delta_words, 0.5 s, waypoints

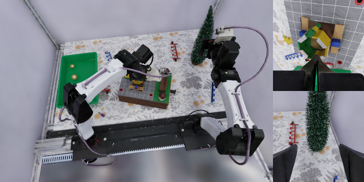R 367 581 553, 12 16 98, 98 -15 -10, 85. L -11 692 441, 27 92 27, -16 32 -93, 0. Camera 881, -2 89 46, 100 2 0

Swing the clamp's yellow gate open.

R right 0 tipaway 0 open 1 L left 2 down 21 near 5 tipnear 1 ccw 9 tipright 2
